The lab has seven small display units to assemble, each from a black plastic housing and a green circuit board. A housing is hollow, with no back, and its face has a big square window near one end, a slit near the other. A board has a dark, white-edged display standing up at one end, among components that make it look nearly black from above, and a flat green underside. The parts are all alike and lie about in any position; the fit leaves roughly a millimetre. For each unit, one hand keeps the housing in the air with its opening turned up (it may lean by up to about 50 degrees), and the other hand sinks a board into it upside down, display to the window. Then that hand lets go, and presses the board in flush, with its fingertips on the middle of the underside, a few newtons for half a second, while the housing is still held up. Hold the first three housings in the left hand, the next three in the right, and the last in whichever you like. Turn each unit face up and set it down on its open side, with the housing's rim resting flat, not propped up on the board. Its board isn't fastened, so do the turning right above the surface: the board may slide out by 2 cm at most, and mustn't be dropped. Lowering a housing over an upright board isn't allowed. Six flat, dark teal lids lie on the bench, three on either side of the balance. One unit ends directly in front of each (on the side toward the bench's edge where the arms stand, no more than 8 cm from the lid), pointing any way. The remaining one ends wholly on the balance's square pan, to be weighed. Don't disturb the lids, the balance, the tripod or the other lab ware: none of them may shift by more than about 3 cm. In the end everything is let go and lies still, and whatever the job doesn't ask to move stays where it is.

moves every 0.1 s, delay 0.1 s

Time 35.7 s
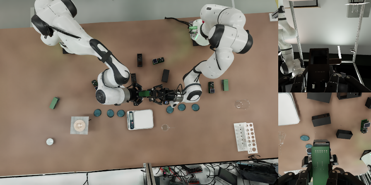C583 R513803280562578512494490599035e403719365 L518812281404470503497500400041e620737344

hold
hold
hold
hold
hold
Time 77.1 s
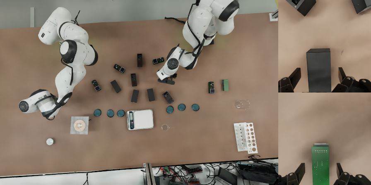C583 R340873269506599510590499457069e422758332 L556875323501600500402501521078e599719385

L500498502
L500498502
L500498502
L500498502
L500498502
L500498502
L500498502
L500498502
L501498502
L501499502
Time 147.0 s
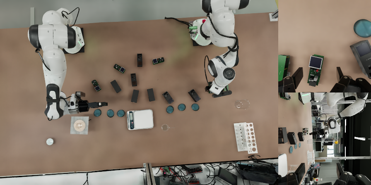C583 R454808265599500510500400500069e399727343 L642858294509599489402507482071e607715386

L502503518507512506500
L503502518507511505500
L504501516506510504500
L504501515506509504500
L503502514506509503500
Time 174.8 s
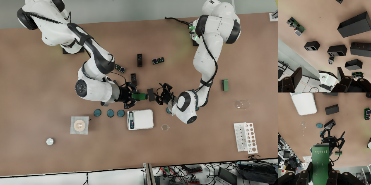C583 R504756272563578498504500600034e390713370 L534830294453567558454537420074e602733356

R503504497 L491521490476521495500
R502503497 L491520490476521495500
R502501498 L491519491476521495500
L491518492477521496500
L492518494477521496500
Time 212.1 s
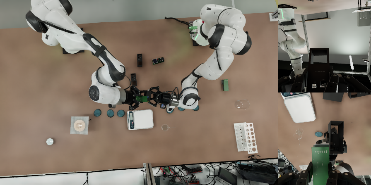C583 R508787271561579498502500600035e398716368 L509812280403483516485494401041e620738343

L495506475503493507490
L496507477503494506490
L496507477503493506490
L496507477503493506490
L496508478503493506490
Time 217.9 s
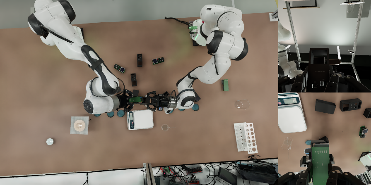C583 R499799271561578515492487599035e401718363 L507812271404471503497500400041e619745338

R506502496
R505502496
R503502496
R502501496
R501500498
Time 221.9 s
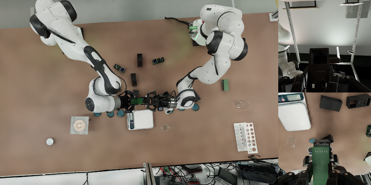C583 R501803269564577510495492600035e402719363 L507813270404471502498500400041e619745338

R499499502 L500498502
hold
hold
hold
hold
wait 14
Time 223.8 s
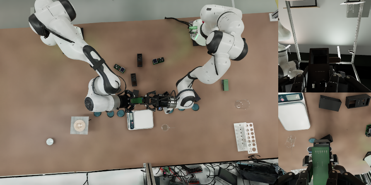C583 R501802270564576510494492599035e401718363 L506812271405470503497500400041e619745338

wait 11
R500500499
R500501500499500500490
R501502500499501500490
R501503500
R502503500498502501490
R503504500498503501490
R503505500497504501490
R503505501497504500490
R502504501497504500490
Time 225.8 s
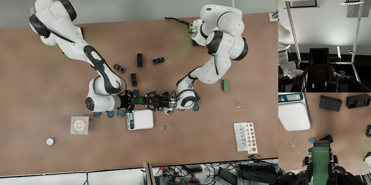C583 R502803269564577509495493600035e402719363 L507812270404471503497500400041e620745338

R501503501498504500490 L498499501
R500502501499503500490 L497499501
R500502501499503500490 L497498501
L497498501
L497498501
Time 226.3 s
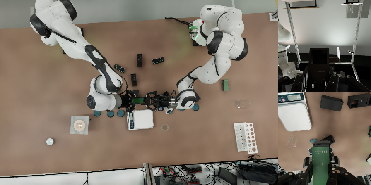C583 R503804269563577507496494600035e402719364 L507813270404471502498500400041e620745338

R498498502 L497498501
R498498501 L497498501
R498498501 L498498501
R499498500
hold
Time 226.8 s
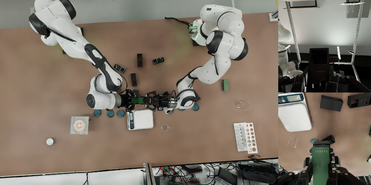C583 R502804270563577506498494600035e401718365 L507812271404471503497500400041e619745338

hold
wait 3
R501500500499501500490
R501500500498501501490
R501501500497502501490
R501501501497502502490
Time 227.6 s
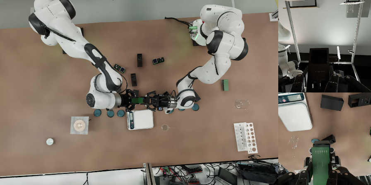C583 R502804270564577505498495600035e401718365 L507812271404471502498500400041e619745338

R500501501497503503490
R500501502497503503490
R500501502497503503490
R500501502497503503490
R499502502498503503490
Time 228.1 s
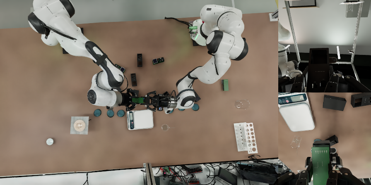C583 R503804270563578500501499600035e400717366 L507812270405470502498500400041e619745338

R499502502498502503490
R500502502498502502490
R500503502498502502490
R500504502
R501504501
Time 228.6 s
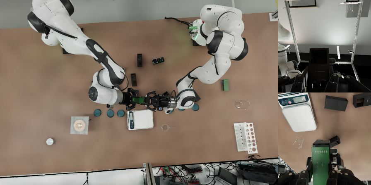C583 R503804270561579496504502600035e400717367 L507812270405470502498500400041e619745338

R501505501
R502505501
R502506501
R503507501
R503507501
R503507501
R503507501
R503506500
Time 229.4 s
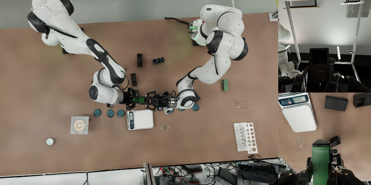C583 R504805270561579495504503600035e400717367 L507812271404471503497500400041e619745338

R503505500
R503504499
R502504499
R502503498 L501500498
R501501498 L502500497
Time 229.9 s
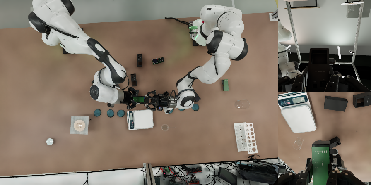C583 R504806271561579495505503600035e400717368 L506812271404471503497499400041e619745339

R500499497 L502500497
R499498497 L502499497
R499498497 L502499497
R499498498 L502499497
R499498498 L502500498
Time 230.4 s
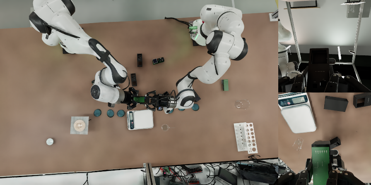C583 R505807271560580495505503600035e401717367 L506812271404471503497499400041e619745339

R499498499 L502500498
R498499499 L502500499
R498499499 L501501499
R498499500
hold
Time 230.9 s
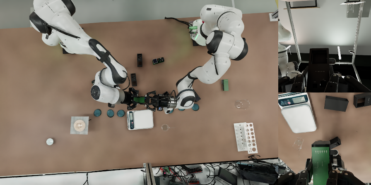C583 R505806270560580495505503600035e401717367 L506812271404471503497499400041e619745339

hold
R499499500
hold
R500500500
R501501500501500501490
R501501501
R502501501
R502502501500500501527
R503502501500500500527
R503502501500500500527
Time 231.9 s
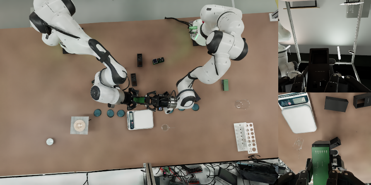C583 R504806270560580495505503600038e401717367 L507813271404471503497500400041e619745338

R503503503500500500520 L500498500
R504505505501499501512 L500496499
R504505505 L500496499
R504504505 L500496499
R503502504 L500496499
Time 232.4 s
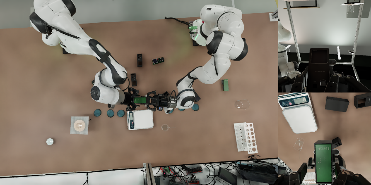C583 R505806270559580495505503600062e402717367 L507813271404471503497500400041e619745338

R501500502 L500497499
L500497499
R499498500 L499497499
L499497499
L499498499
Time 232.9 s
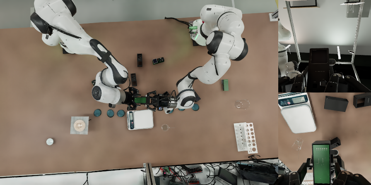C583 R506807270559580496504502600062e402718367 L507813271405470503497500400041e619745338

R496497500
R494494500
R490489501500500500460
R487483502501499500460
R487482504502499499460
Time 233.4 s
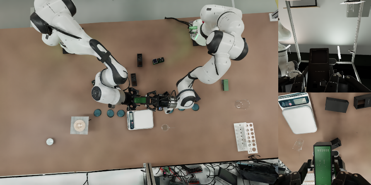C583 R504806269558581495504503600055e402718367 L507812271405470503497499400041e620745338

R488482505502498499460
R491487505502499499460
R494492505501499499469
R497495505501499499478
R498497505501499499487
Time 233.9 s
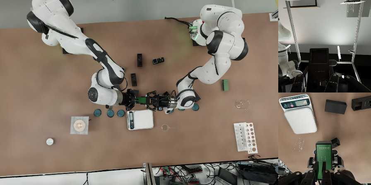C583 R502802269558581497503501600008e399716367 L507812271405470503497499400041e620745338

R498497505
R498497504
R498497504
R498497503
R498498503
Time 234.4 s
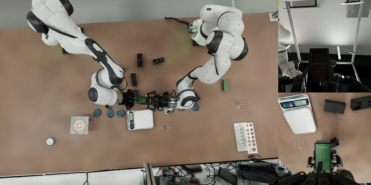C583 R502802270558581498503500600000e399716367 L507812271404471503497500400041e620745338

R498500503
R498501503
R499502502
hold
hold
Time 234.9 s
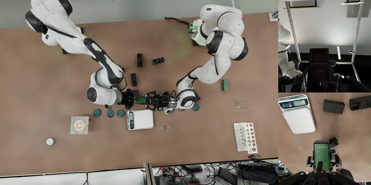C583 R501801271559581499503500600000e398716367 L507812271404471503497500400041e620745338

hold
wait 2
R502501500
R503503499
R506507499
R509511498
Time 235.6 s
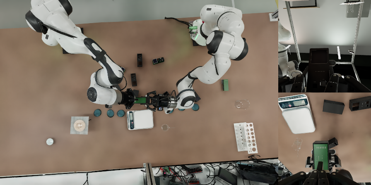C583 R501802271559581499502500600000e398716368 L507812271404471503497500400041e620745338

R511513497
R512515495
R512516494
R512515492
R512514491
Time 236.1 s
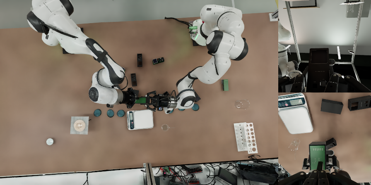C583 R503805273559581500501499600000e399716367 L507812271404471503497500400041e620745338

R512512491
R513511490
R513511490
R512509490
R512508489
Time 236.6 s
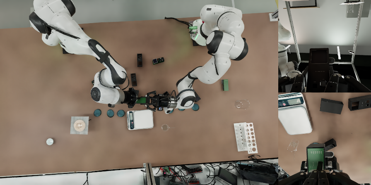C583 R504807273559581500501499600000e401717367 L507812271404471503497500400041e620745338

R511506489
R511506490
R510506490
R510506490
R510506490
R510506490
R509507491
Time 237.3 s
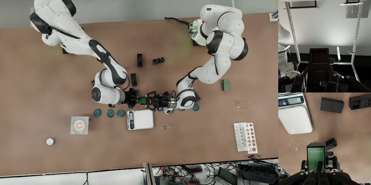C583 R505808273559581500501499600000e402718367 L507813270404471502498500400041e620745338

R508507492 L500498501
R506507493 L499497501
R505506494 L499496502
R505506495 L498496502
R504506495 L498496502
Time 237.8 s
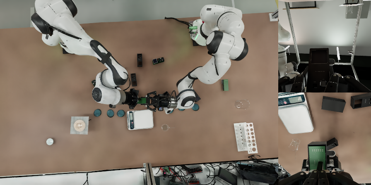C583 R506808271559580499502500600000e403718367 L507813270404471502498500400041e620745338

R504506495 L498496502
R504506495 L498496502
R504506495 L498496502
R504506495 L498496502
R504506496 L498496502
R504507496 L498497502
R504507496 L498497502
R504507496 L498497502
R501503496 L498497502
R497498497 L498497502
R489488497500501501540 L498497502
R481478498500501501540 L499498502
R472476498504502499540 L502500501
R467476499509503498540 L506505499500501498490
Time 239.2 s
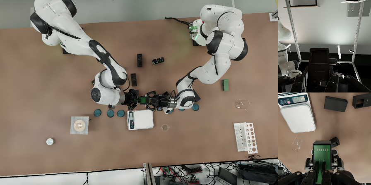C583 R505805270560580498502501600016e402718366 L506811271405469503497499400041e619745338

R462485497516505495540 L522516499498504494490
R461495497521507493539 L536524498497507490490
R466500497523507492530 L549530498495511486490
R472503497522507492522 L558533496494512485490
R478505497520506493513 L559532496493512484490
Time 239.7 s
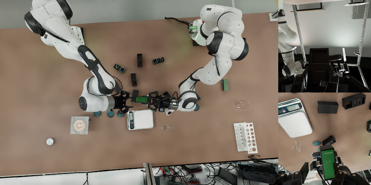C583 R493802267566575508508483598059e398717364 L511813272404475511489496401041e620745338

R482507496518506494500 L558533498493512484490
R484507496518506494500 L556533499493513484490
R484506495518506494500 L554533500494513485490
R484505494519506494500 L555533499494513485490
R484503493519507494500 L556535499494513485490
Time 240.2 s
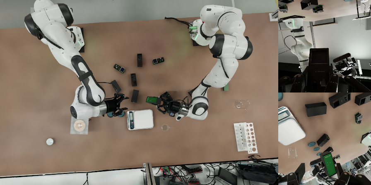C583 R486804266573566518512461591069e398718360 L528820272404492528473490404041e625746337

R484502493519507494500 L556536498494513485490
R485502493519507494500 L557538497494513485490
R485501494519507494500 L558539496494513485490
R485501494519507494500 L557539496495513485490
R485501495519507493500 L558539496495513485490
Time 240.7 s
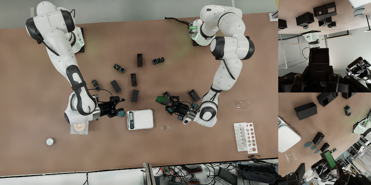C583 R481807264580554524515442580069e399721354 L544828272410510543456487411041e627747336

R485500496519507493500 L559539496495513485490
R485500497519507493500 L559539496494513485490
R484500499519507493500 L560538495494513485490
R483500501520507493500 L561538495494513486490
R483499502519507493500 L560537496494513486490
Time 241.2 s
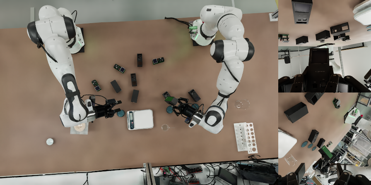C583 R476808262587542526515426566069e399724349 L561836273421528555441489420041e628751333

R482498503521507493500 L561538496493513486490
R481498503522508492500 L562539496493514486490
R483497504519507493500e488501491 L555534497494512488490
R480497504521508492500e486500492 L554533497494512489490
R478496506523509491500 L553533497494512489490
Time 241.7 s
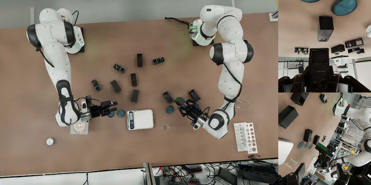C583 R470809262592529525514413548069e398725345 L576844272435543562429494430041e629754331

R474494507525511489500 L553533498494512489490
R471495507526511489500 L552533498493512488490
R470495508527512489500 L545533500492510488490
R470495509527511489500 L538533501491508488490
R475494509523510490500 L528534501488506488490
